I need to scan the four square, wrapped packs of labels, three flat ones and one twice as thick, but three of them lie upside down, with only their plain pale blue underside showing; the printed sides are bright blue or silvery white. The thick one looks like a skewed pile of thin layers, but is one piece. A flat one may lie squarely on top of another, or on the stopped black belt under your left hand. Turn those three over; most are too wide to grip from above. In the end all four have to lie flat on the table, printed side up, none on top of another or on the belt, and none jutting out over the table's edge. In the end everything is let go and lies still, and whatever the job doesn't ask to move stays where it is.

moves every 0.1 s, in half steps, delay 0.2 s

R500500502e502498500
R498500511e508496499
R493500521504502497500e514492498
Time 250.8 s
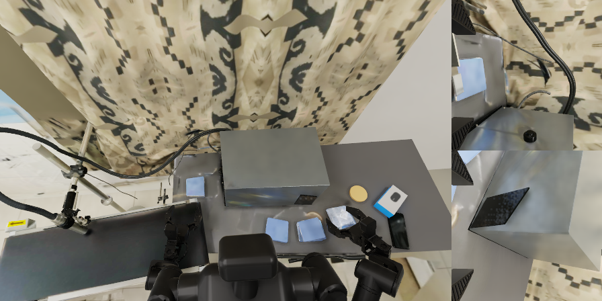C561 R622781324463557574589499545108e598757204 L453788339510528595600500490108e441759191

R489500530e520486497
R484502535504502499500e528482497
R480506540504504497500e534478496
R474512539502506500500e536474496
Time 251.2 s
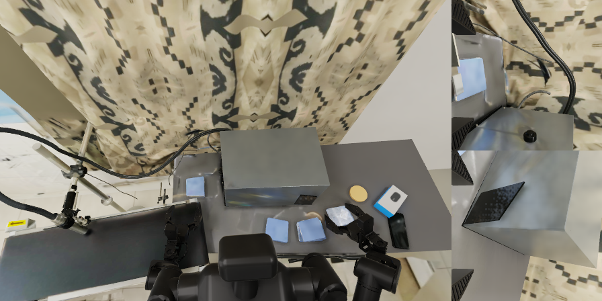C561 R622781329466555576590497543108e601755204 L453788339510528595600500490108e441759191

R468514540500506500500e540472499
R465522534498506500500e543470501
R462530529496508503500e543466501
R461538519494510503500e543466501
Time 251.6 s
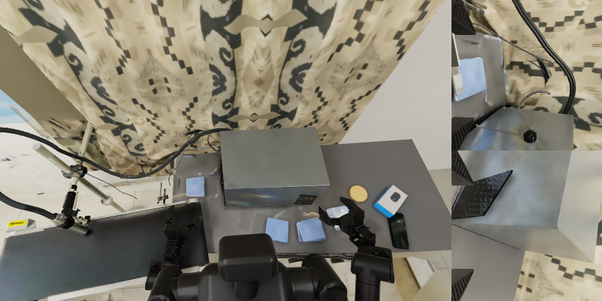C561 R618783338472554579593495536108e609750204 L453788339510528595600500490108e441759191

R459546509492510501500e541464503
R461550498488510502500e539466506
R463556488486510502500e538468510
R468556481486510500500e536468510
